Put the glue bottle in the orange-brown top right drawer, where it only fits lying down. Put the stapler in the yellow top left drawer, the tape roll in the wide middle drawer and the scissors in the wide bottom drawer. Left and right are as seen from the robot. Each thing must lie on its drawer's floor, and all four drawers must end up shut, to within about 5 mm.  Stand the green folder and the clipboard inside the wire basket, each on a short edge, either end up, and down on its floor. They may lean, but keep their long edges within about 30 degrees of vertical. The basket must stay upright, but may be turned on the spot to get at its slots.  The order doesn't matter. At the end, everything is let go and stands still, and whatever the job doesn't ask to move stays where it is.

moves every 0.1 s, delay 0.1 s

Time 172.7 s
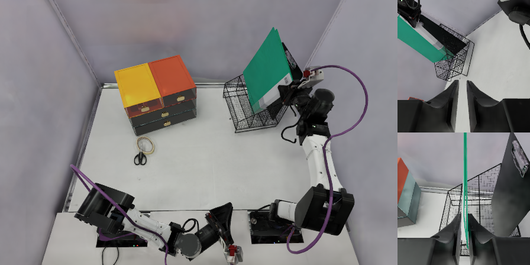C558 R580654399476504597596513523009 L529690294584497554531585457010

R495467505495506490493
R497477507494505491493
R500487505496504493493
R502489503499503495493
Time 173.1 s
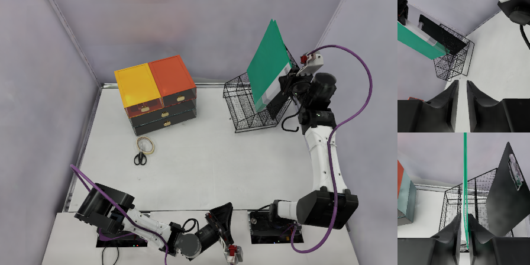C558 R578646400481512597598507518009 L529690294584497554531585457010

R501488501502502496493
R500485500503501497493
R500485500503501497493
R500485500503501497493
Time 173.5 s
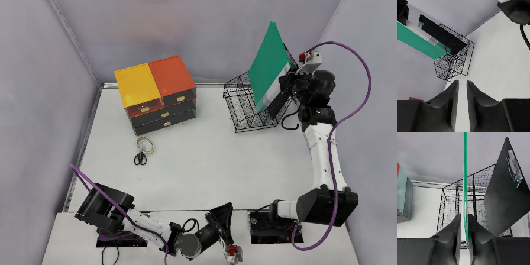C558 R579646401482515597598507517009 L529690294584497554531585457010

R500486500504501497493
R499489501504500498493
R499492502503500499493
R499492501503499500493
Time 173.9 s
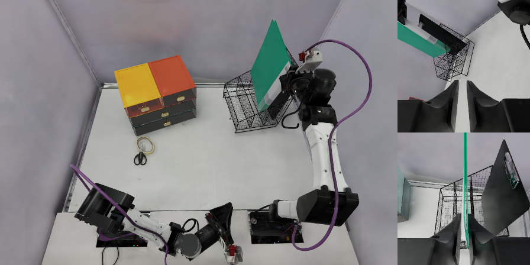C558 R579645400484515597599504516009 L529690294584497554531585457010

R499492501503500500493
R498494501
R499495501
R499495501
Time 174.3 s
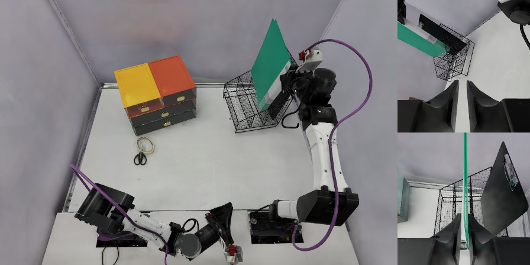C558 R579644400484514598599503516009 L529690294584497554531585457010

R500495501
R499496501
R500496501
R499498501
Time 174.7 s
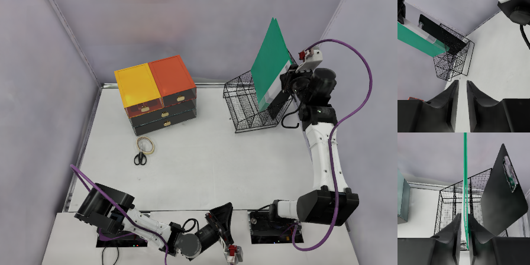C558 R579643401484513598599503516009 L529690294584497554531585457010

hold
hold
hold
hold
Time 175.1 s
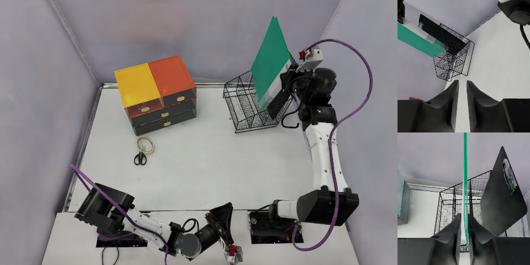C558 R579643401484512598599503516009 L529690294584497554531585457010

hold
R500501502498499500493
R500501505496499500493
R500501509494499500493
R500504510491500499493
R499510510489499499493
R498515509487499499493
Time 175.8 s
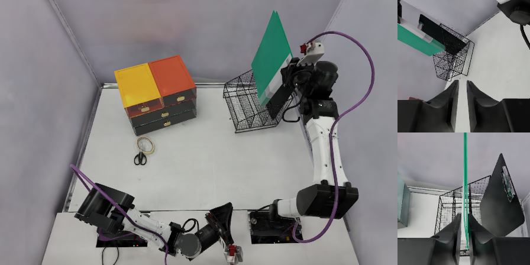C558 R579639405483513598599503516009 L529690294584497554531585457010

R499518509486499498493
R499520509486499498493
R499521508487500497493
R500523507487500497493
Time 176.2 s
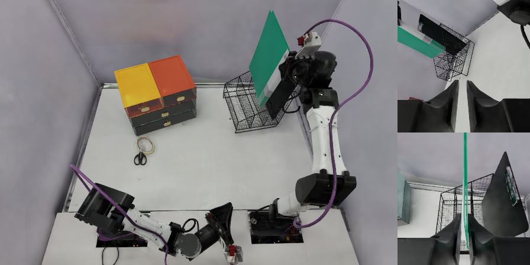C558 R578639409482520596598504517009 L529690294584497554531585457010

R500526503489500498493
R503529500490501498493
R504532497491501498493
R504533497491501498493
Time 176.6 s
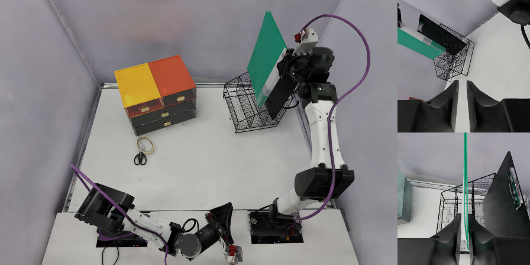C558 R577640412481522596598504518009 L529690294584497554531585457010

R504536497491501498493
R504537496491501498493
R505538496491502498493
R506538494490502498493
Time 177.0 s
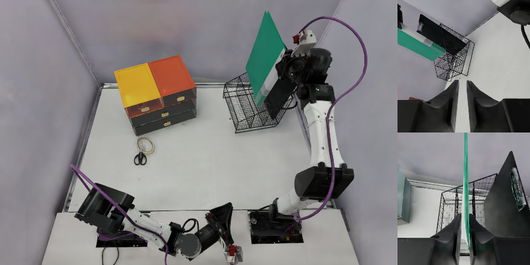C558 R576642413480521596598504519009 L529690294584497554531585457010

R507535493490502498493
R508533492489503498492
R508532492489503497492
R508532491489503497492
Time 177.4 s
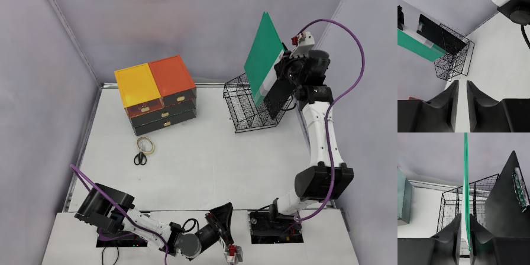C558 R576643413480521596598504520009 L529690294584497554531585457010

R508532491489503497492
R508532491489503497493
R508531492489503497493
R507529494490503498492
R506526495490502498492
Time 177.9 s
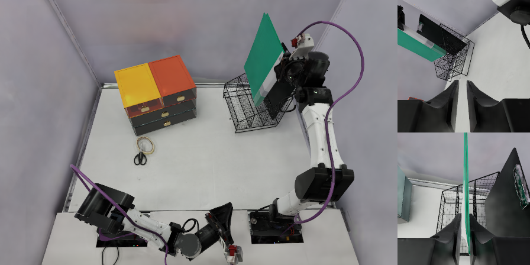C558 R576644412479522595598504520009 L529690294584497554531585457010

R505524496491502499492
R505520498492502499492
R505515499494502499492
R504509501496502500492
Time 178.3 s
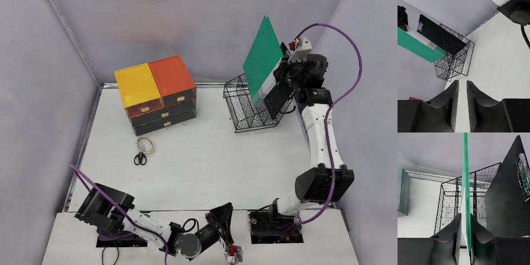C558 R576649411480527594598503520009 L529690294584497554531585457010

R503505502
R503502503
R502500504
R501498504
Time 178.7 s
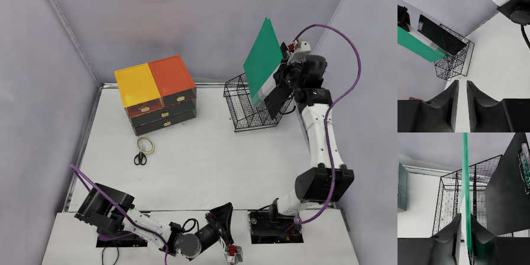C558 R576651410481531593598503519009 L529690294584497554531585457010

R501497504
R500495503
R500494502
R499492501503500501492
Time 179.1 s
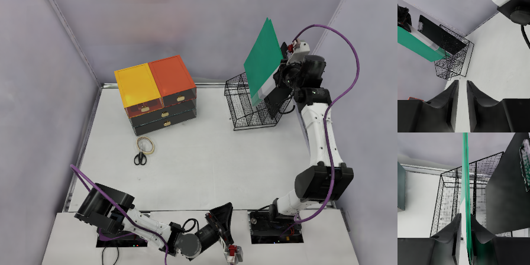C558 R577653411482532593598504518009 L529690294584497554531585457010

R499492501503500501492
R499492501503500501492
R500493501502500500492
R500495500501500500492
R500493500499500499492
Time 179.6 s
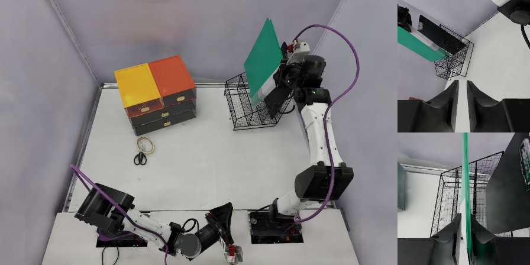C558 R577653411482533593598504517009 L529690294584497554531585457010

R499491499497500499492
R499487499496500498492
R499484497495499497492
R498482495494499497492
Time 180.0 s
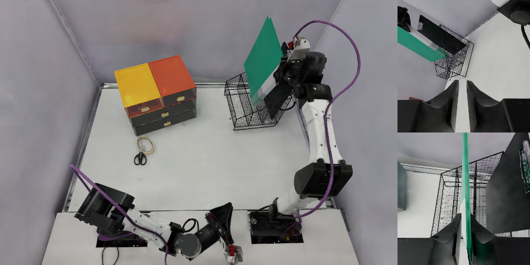C558 R577651412482535592598505517009 L529690294584497554531585457010

R497481493494499496492
R496483491494499496492
R494484490494498496492
R493486490494498496492
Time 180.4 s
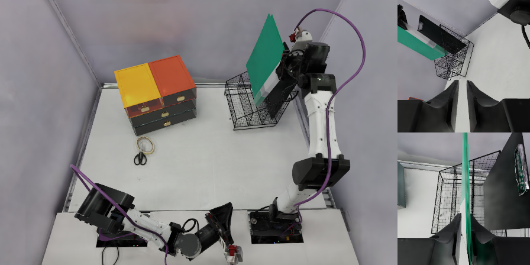C558 R578648413484540590599504516009 L529690294584497554531585457010

R492488490494497496492
R492491490495497496492
R492493490495497496492
R493495486496497497492
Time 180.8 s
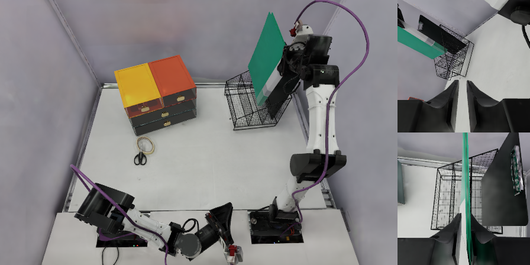C558 R579644413486545588599502515009 L529690294584497554531585457010

R494497482497497498492
R494498479498497499492
R493497478498497499492
R493496479499497499492
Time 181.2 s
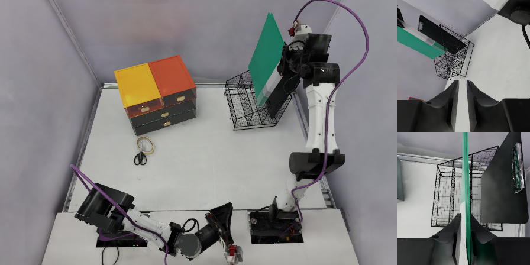C558 R578645412486548587599502515009 L529690294584497554531585457010

R493493481500497499492
R493494482501497499492
R493493484501497499492
R493493485502497499492
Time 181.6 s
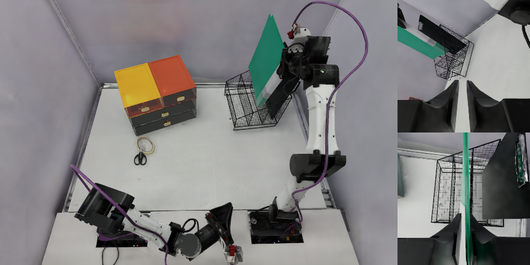C558 R578647410486550585599502515009 L529690294584497554531585457010

R494492488503497499492
R494494489503497499492
R494493490504497499492
R494493492504497499492
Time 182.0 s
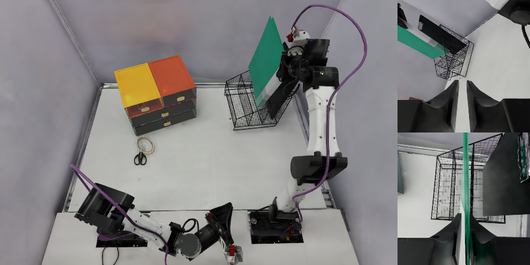C558 R578648408486551585599502515009 L529690294584497554531585457010

R494493494504497499492
R494492495504497499492
R493492495504497499492
R494491495503497499492
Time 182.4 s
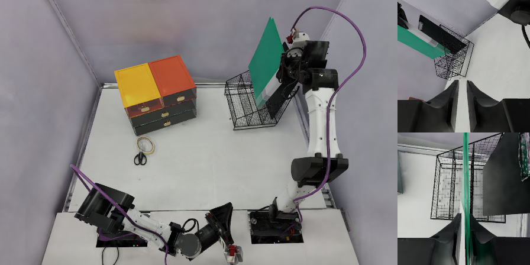C558 R578649408486551585599502515009 L529690294584497554531585457010

R493491494503497500492
R493490494503497500492
R493491494503497500492
R494491494503497500492
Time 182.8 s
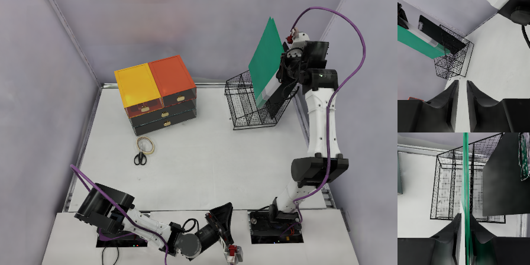C558 R578649408486551585599501515009 L529690294584497554531585457010

R494491494503497500492
R495491495503498500492
R495491496503498501492
R496491498502499501492
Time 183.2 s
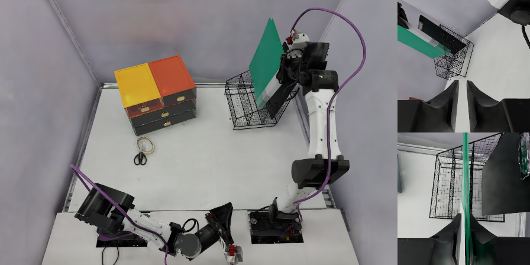C558 R578649407486551585599500516009 L529690294584497554531585457010

R496492499502499501492
R496492500503499501492
R496492500503499501492
R497492500502499501492
R497493500
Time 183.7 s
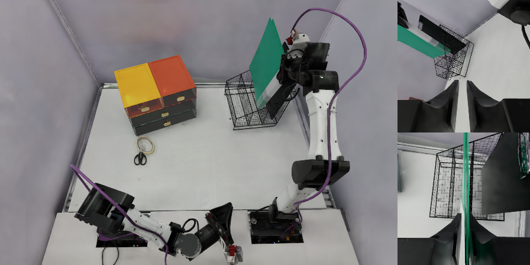C558 R578649406486551585599500516009 L529690294584497554531585457010

R497494501
R498493501
R498494502
R499496502
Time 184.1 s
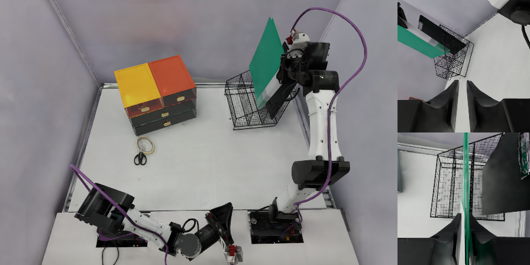C558 R578648406486550585599500516009 L529690294584497554531585457010

hold
R500502501
R500502502
R500502501
R500502501
R500502501
R500502501
R500502501
R500502501
R500502501
R501502501
R499500499500501500492
R498498497499503500492
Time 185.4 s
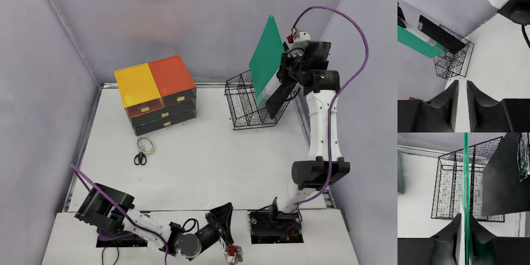C558 R577647406485549586599500517009 L529690294584497554531585457010

R495496495499505500492
R493494492498507500492
R493492491498509500492
R496492490498511500492
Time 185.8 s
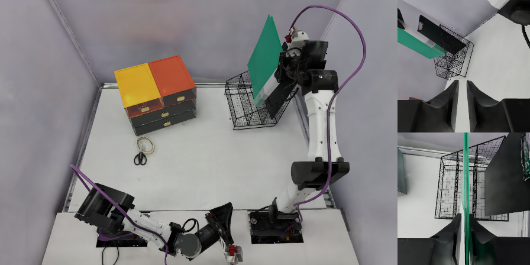C558 R574646405486549586599502515009 L529690294584497554531585457010

R498494490497512500492
R499497490496513499492
R500499490496513499492
R501503492496512499492
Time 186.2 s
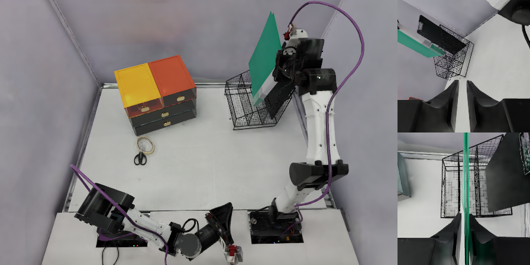C558 R572642403491549587600503509009 L529690294584497554531585457010

R504508493495510499492
R506510492495508498492
R507508492496506498492
R507506493497505498492
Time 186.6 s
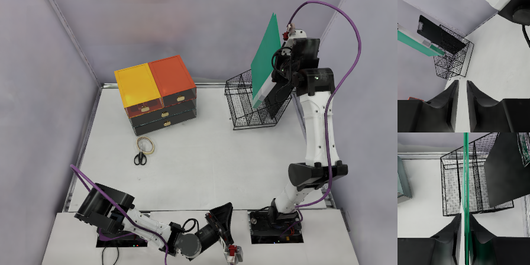C558 R570641400497551586600503501009 L529690294584497554531585457010

R506505493498504498492
R505504494498504498492
R505504494498503498492
R505503494498503498492
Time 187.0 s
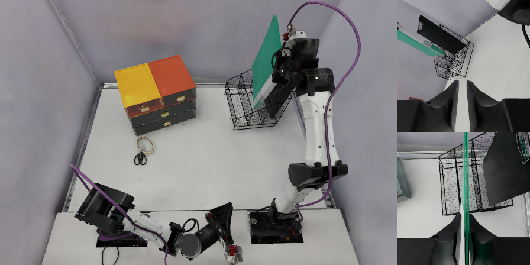C558 R571642400498551586600504500009 L529690294584497554531585457010

R505503494499503498492
R504503494499502498492
R503502495
R502499497
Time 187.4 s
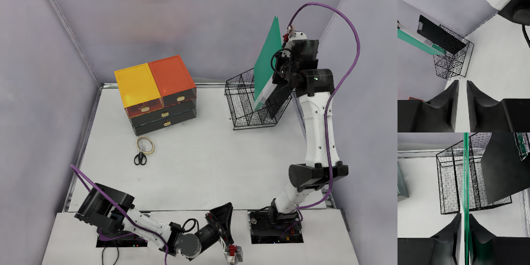C558 R571643399500552585600503498009 L529690294584497554531585457010

R502501499
R501502500
R501503500
R501503500
R501503500
R501503500
R501502500
R501502500
R501502500
R501502500
R500504501498500499492
R500506503
R500509504497500499492
R500512506496500499492
R500515508495500499492
R499518510494500499492
R499521512494500499492
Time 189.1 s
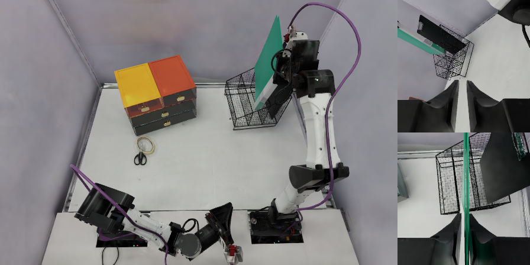C558 R572642399501552586600502498009 L529690294584497554531585457010

R499523513493500499492
R499519510494500499492
R499519509494500499492
R499519509494500499492
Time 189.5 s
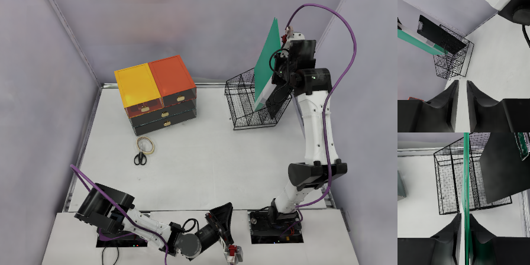C558 R572645401501554584600501498009 L529690294584497554531585457010

R498519509494500500492
R498520509494500500492
R498521510493500500492
R498519508494500500492
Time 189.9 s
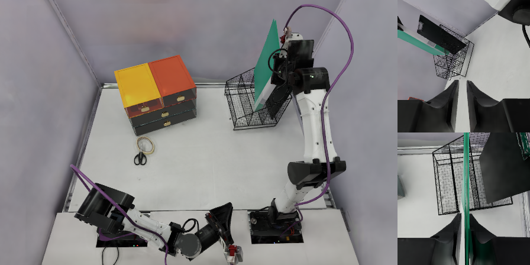C558 R572647402502555584600501497009 L529690294584497554531585457010

R498517507495500500492
R498514505495500500492
R498512504496500500492
R498512504496500500492
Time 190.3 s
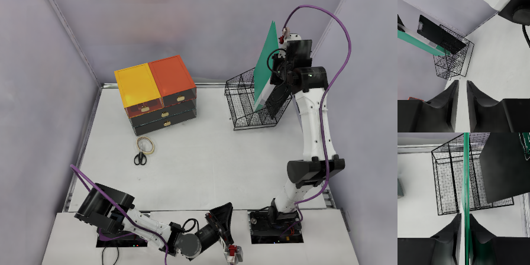C558 R572648403502556583600501497009 L529690294584497554531585457010

R498512504496500500492
R498512503496500500492
R498510502496500500492
R499505500
R500501498
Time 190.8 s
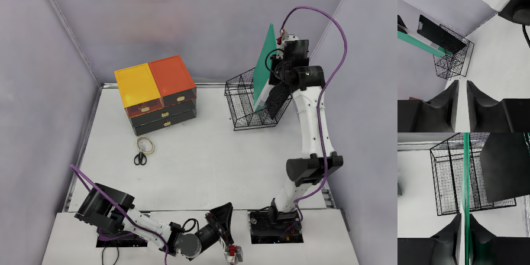C558 R571651405502558581600500497009 L529690294584497554531585457010

R500498496
R500496496
R500496497
R500496497
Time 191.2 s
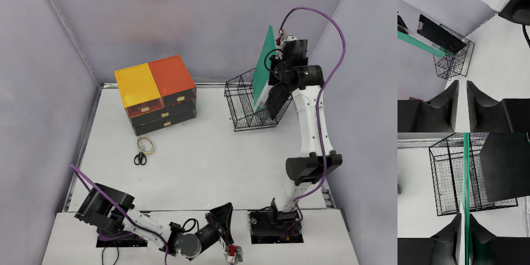C558 R571652405502560580600500497009 L529690294584497554531585457010

R500497499
R499497500
R499497501
R499497501
R499497501
R502501503501499501492
R505504505499498502492
R508509509498497503492
R509514511496495504492
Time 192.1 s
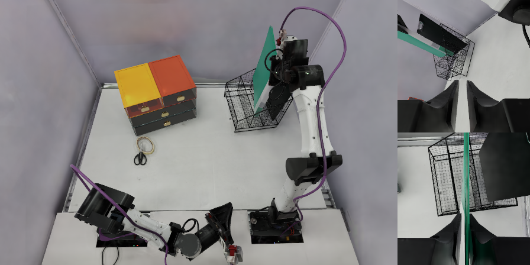C558 R572652404502560580600500498009 L529690294584497554531585457010

R511519514495494504492
R512523516494493503492
R512524516495493503492
R512523515495492503492
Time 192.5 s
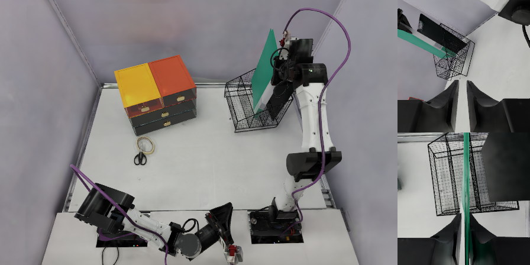C558 R575657407497564577600505500009 L529690294584497554531585457010

R512522513496492503492
R512522513496492503492
R508517510497494502492
R507516510498494502492
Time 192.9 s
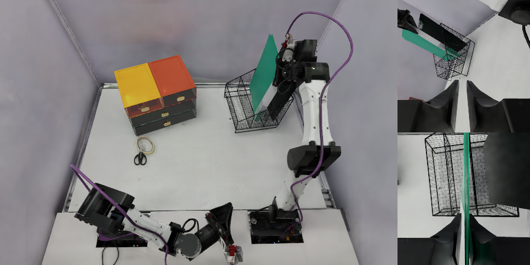C558 R579662409491567573600508504009 L529690294584497554531585457010

R507514509498495502492
R508512509499495502492
R508513509499496502492
R507512509499496502492
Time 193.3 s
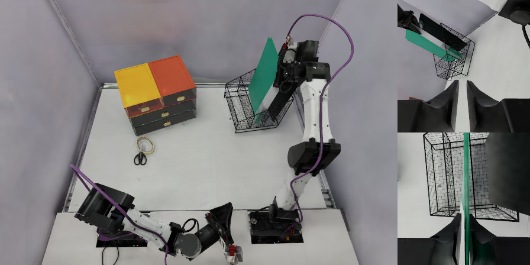C558 R580665410488569571599510507009 L529690294584497554531585457010

R507511508499496502492
R507512508500496502492
R508512509500496502492
R506509508500497501492
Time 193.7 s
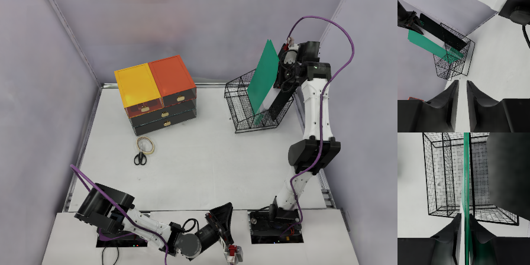C558 R582668411485570570599512509009 L529690294584497554531585457010

R505509508
R504509507
R504507507
R504505506
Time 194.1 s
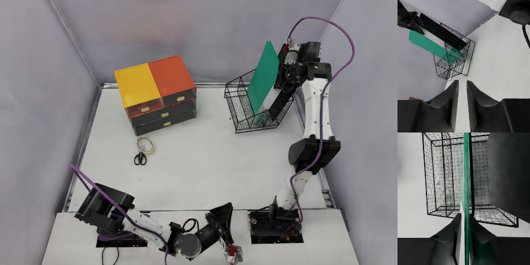C558 R582669411484571569599512510009 L529690294584497554531585457010

R504505506
R503504506
R503504506
R502503505
